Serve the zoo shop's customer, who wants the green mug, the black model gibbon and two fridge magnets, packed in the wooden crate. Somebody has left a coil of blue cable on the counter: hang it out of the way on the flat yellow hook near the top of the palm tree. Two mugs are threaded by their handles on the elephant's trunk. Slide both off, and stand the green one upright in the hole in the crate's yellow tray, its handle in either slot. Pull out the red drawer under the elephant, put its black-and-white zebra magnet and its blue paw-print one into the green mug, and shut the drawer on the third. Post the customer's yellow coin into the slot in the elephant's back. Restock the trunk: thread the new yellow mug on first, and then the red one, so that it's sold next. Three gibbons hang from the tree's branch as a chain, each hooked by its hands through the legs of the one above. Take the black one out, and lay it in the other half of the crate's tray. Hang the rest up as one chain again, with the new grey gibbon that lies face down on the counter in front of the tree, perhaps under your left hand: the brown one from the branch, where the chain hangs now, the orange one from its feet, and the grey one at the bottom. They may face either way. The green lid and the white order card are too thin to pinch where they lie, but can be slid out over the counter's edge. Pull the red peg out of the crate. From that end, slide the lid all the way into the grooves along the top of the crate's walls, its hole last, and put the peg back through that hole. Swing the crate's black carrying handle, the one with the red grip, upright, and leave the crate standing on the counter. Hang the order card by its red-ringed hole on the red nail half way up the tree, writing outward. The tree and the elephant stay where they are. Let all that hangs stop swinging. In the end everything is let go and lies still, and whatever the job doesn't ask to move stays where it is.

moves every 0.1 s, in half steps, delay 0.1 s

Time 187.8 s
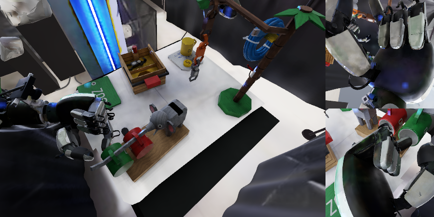C560 R466585270551522417418484445017 L547549348490574434475434429031

R509502489500498502500
R512500487
R512498485
R512500485
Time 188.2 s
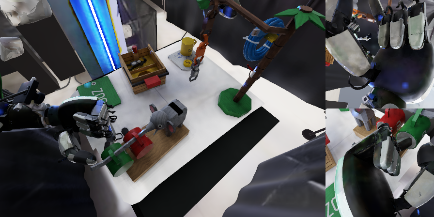C560 R468585268552522418419483444017 L547549348490574434475434429031

R509500491
R504500496
hold
R500500498502500500484
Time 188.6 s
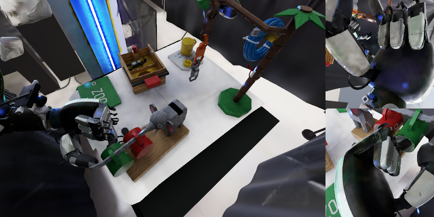C560 R469585267552522417419483444017 L547549348490574434475434429031

R500500498502500500484
R502498498500500500493
hold
hold
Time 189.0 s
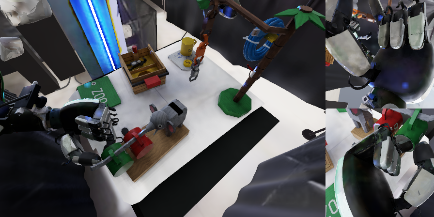C560 R469585266552523418419483444003 L547549348490574434475434429031

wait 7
R491492495495502506500
R483482488492506513500
R476478481483504524500
R474476477474502529500
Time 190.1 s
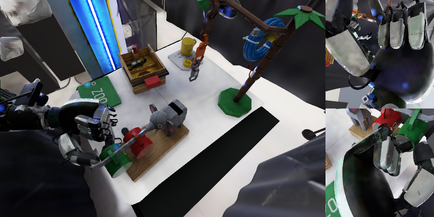C560 R468584266549523416419476446003 L547549348490574434475434429032

R473478475470502531500
R473478475472502531500
R472474477472502531500
R472468477472502529500
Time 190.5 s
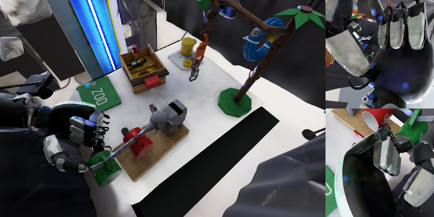C560 R464581262545518412427451453003 L547549348490574434475434429032

R473466475480502520500
R473466475486502513500
R474470479495502506500
R474472483500504502500
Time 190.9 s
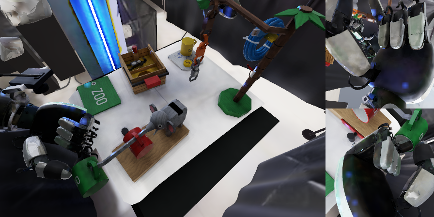C560 R459576257542513410434437460003 L547549348490574434475434429032

R478484495508516501500
R485492506512524501500
R492498513510520501500
R496498516508516501500
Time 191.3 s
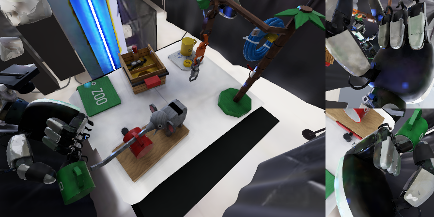C560 R456574258531520407430439464003 L547549348490574434475434429032

R494498513510520501500
R494496513510520499500
R497496512508514499500
R497498508504508500500
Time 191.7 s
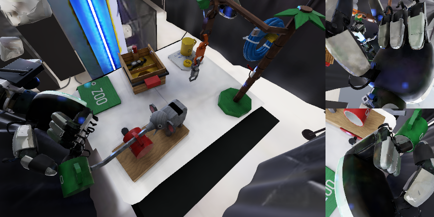C560 R455575260519527406425442468003 L547549348490574434475434429032

R498496502
hold
hold
R497498512508514499500
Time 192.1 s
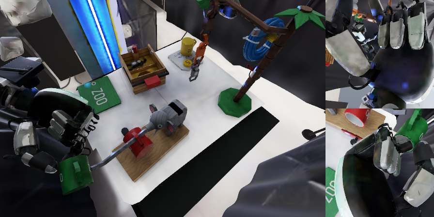C560 R455574260517527405425442469003 L547549348490574434475434429032

R495498524516528498500
R502494536519534494500
R504492539517532494500
R505494543521534492500
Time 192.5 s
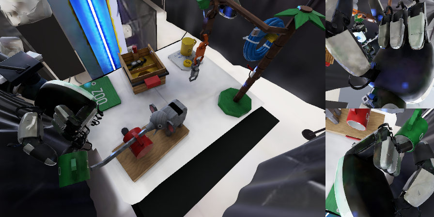C560 R454574264500537407418446478003 L547549348490574434475434429032

R505492543521534490500
R511490548521532488500
R514490552519530488500
R518488552518530488500
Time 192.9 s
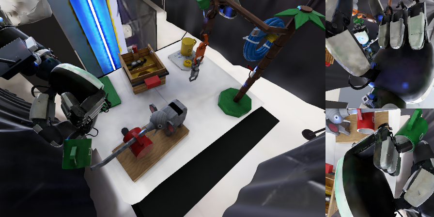C560 R454573274479554418410456494003 L547549348490574434475434429032

R520486555518530488500
R523486559520528486500
R525486559520528484500
R527486560520528484500
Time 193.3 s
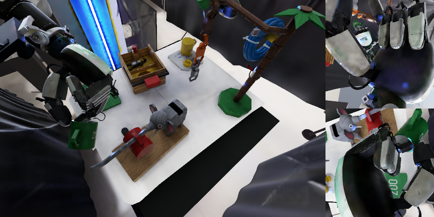C560 R456571282469565431407464507003 L547549348490574434475434429032

R531484562520526484500
R535484564520526482500
R535486566520526482500
R537486567518526482500
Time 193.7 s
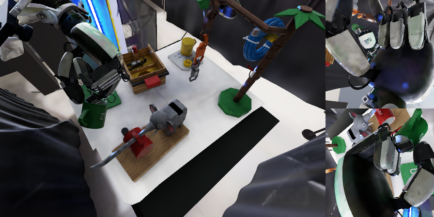C560 R462568295465580452407474525003 L547549348490574434475434429032

R538486569518526482500
R542486569518526484500
R542488569520526484500
R544492570520526482500
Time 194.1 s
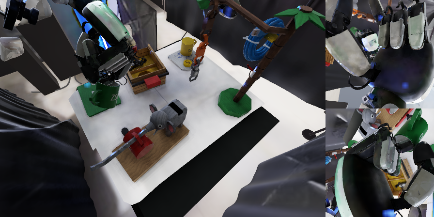C560 R467567306467589469410481540003 L547549348490574434475434429032

R544494570518526482500
R542496569518526484500
R542496569518526484500
R542500569516528484500
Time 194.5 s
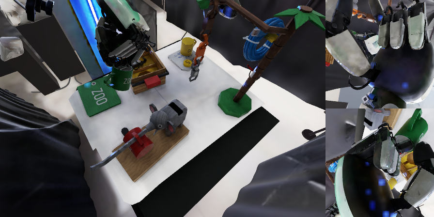C560 R474566319475596489418485556003 L547549348490574434475434429032

R540502569516528486500
R536508569516528486500
R534512568516528486500
R530516568514528485500
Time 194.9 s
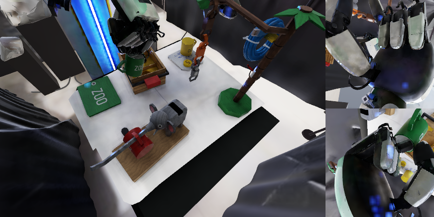C560 R482567333488599508433486573003 L547549348490574434475434429032

R528520570514528485500
R520530555509520489500
R514540540505512494500
R504530521502506498500
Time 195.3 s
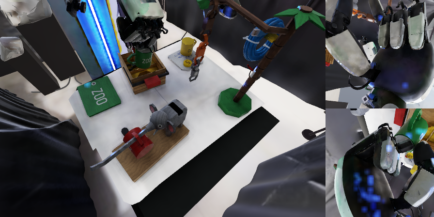C560 R486571342499599516443486581003 L547549348490574434475434429032

R499530508
R500530500
R500534500
R500528504
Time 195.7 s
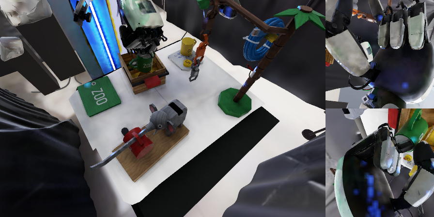C560 R486576343500599516445486583003 L547549348490574434475434429032

R500522502
R500518500
R500518500
R498518500
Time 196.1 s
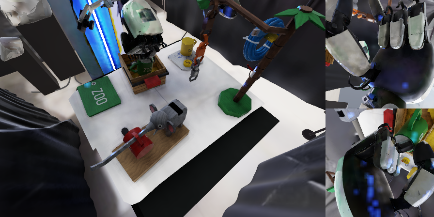C560 R486580343500599516445486582003 L547549348490574434475434429032

R498518500
R500512500
R500506500
hold
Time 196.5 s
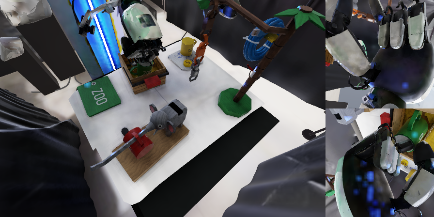C560 R485583343499599517445486582003 L547549348490574434475434429032

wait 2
R504506500
R508508501496502502500
R506508503
R504504504
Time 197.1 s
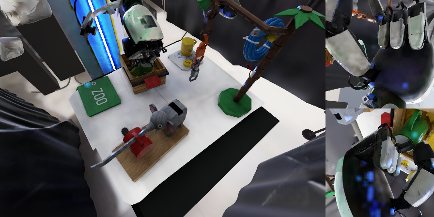C560 R486584343499599515446487583003 L547549348490574434475434429032

R502506504
R502510502
R504508502
R506504503
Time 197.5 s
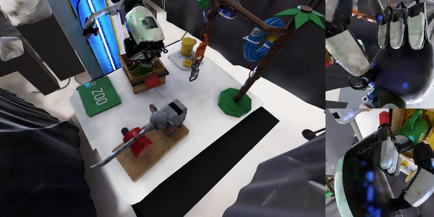C560 R487585343499599515446487583003 L547549348490574434475434429032

R502504502505500493500
R498506502508500485500
R492508497508498481500
R488510497508498483500
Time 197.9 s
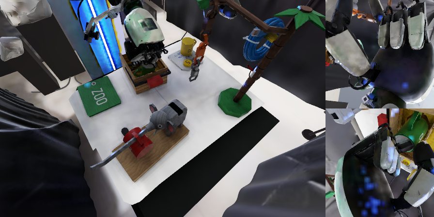C560 R488586344506598518446488583003 L547549348490574434475434429032

R490510497507498489500
R492512497505498494500
R494508497
R496504498
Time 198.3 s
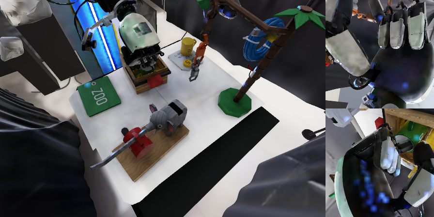C560 R487588343513597522444489582003 L547549348490574434475434429032

hold
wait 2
R498506500500498500500
R498512500500494498500
R496514500502492498500
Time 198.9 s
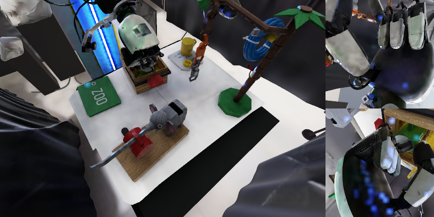C560 R487588343514597522443489581003 L547549348490574434475434429032

R494510497
R496504498
R500500500500500500516
R500500502500500500516
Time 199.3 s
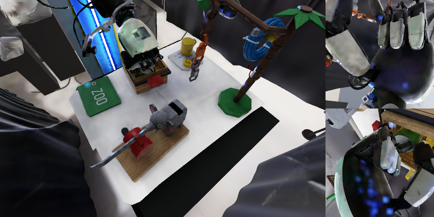C560 R486590343513596523441489580003 L547549348490574434475434429032

R500500502500500500511
R500500502500500500508
R500500502500500500506
R500500500500500500505
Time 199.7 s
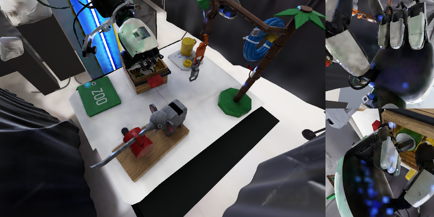C560 R486590343514596523440489580009 L547549348490574434475434429032

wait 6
R500466498
R500434496
R503432478496490500500
R500454462494482501500
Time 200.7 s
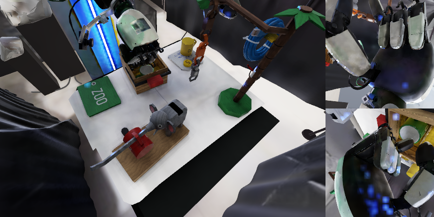C560 R487581342512597522437490577010 L547549348490574434475434429032

R492478447489476505508
R491488435487470507508
R491492435485468508508
R493492437485468506506
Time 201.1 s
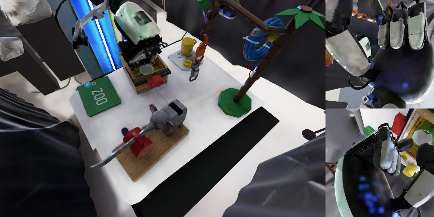C560 R485578333501599515422492562013 L547549348490574434475434429032

R493496443485468506505
R492498449485468506505
R491500453485468506505
R491500455483466506500
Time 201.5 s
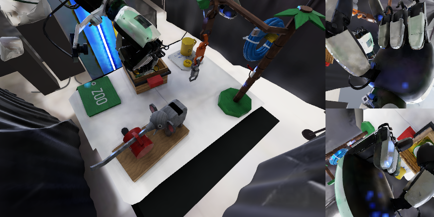C560 R484578323494600502409494542014 L547549348490574434475434429032

R491500459483466506500
R491500459483468504500
R492500461484468502500
R492500461481468504500
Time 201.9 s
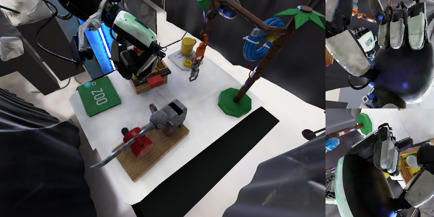C560 R484577317492599489403494522015 L547549348490574434475434429032

R492500463480468502500
R494502467482468502500
R492502465480468502500
R492502467482470500500
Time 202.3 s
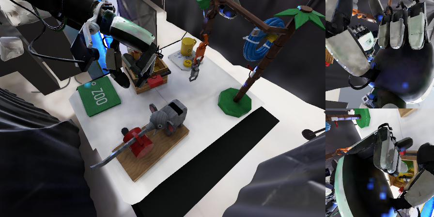C560 R483577311495596472400494498015 L547549348490574434475434429032

R492504465478470499500
R490504465478470499500
R490504465476468499500
R490506465476468497500
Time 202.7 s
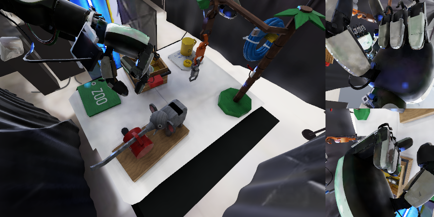C560 R482577305504590457403493477015 L547549348490574434475434429032

R490506465476470497500
R488510466480474496500
R488508464476472495500
R486510464476472495500
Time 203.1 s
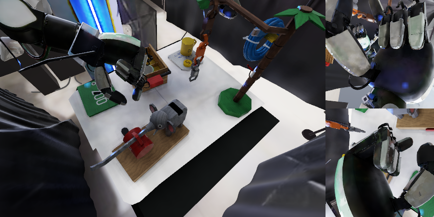C560 R482578299518580443410489457015 L547549348490574434475434429032

R486512462474472495500
R488514464475474493500
R488516462475476493500
R488516464475474493500
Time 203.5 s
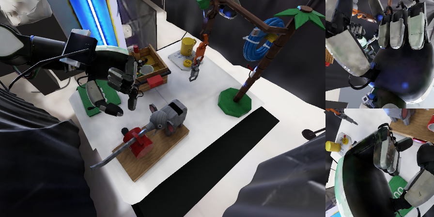C560 R479580292535564432421482441015 L547549348490574434475434429032

R488516466477476493500
R488516468479482494500
R491514473483486494500
R495510487492492497500
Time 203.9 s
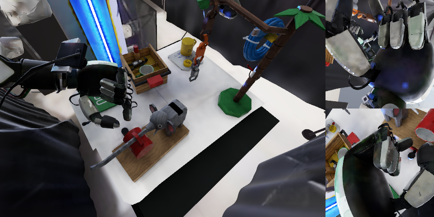C560 R478581286547552429428475435015 L547549348490574434475434429032

R495508489494494497500
R497506488491494495500
R494508485490492497500
R494508485490492497500
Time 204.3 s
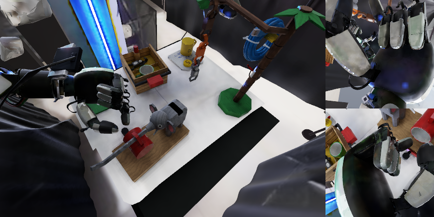C560 R477583284553545428432473432015 L547549348490574434475434429032

R496506485488492497500
R495508487492494497500
R499506494
R500504498
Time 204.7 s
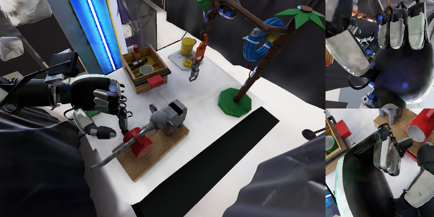C560 R476583282557540428434470431015 L547549348490574434475434429032

hold
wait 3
R507500489
R514500482
R518498480
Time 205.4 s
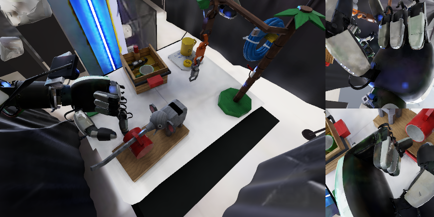C560 R476584281557541428434470431015 L547549348490574434475434429032

R514498487
R511500491498500498500
R509502489
R512502487
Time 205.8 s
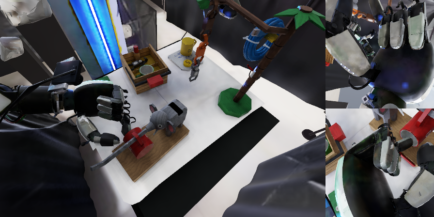C560 R478584278557540428434470431015 L547549348490574434475434429032

R512500487
R512500487
R509500493
R504498496
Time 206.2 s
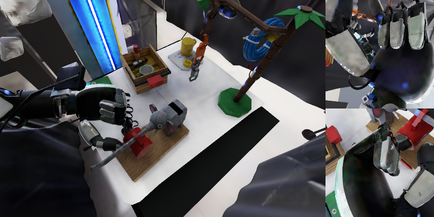C560 R480584275557539428434470432015 L547549348490574434475434429032

hold
R502498500498500500484
R502498500498500500484
R502498500500500500491
